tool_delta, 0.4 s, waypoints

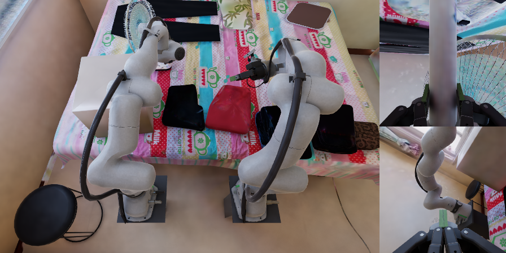R 217 787 666, -92 -9 -38, -26 86 44, 0. L -198 942 1111, -44 42 79, -87 0 -49, 43. Camera 1133, 1 89 45, 100 -1 0

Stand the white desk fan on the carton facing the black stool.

R500500500500500500501 L461499481501498500460
